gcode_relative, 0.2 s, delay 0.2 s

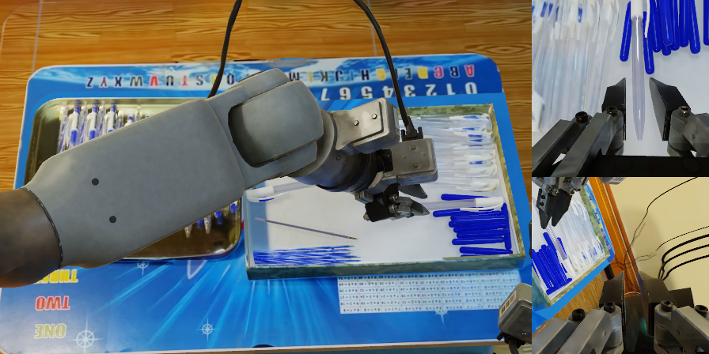R 487 -293 153, 95 10 -28, 30 -27 91, 13. L 589 -209 15, 14 -62 -77, -99 -5 -14, 20. Camera 88 -18 916, 51 0 -86, -1 -100 0

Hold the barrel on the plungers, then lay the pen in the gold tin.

T1 G91 G1 X0.0 Y0.0 Z0.0 A0.0 B0.0 C0.0 S12.0
T2 G91 G1 X1.0 Y-0.2 Z-2.3 A0.0 B0.0 C0.0 S19.0
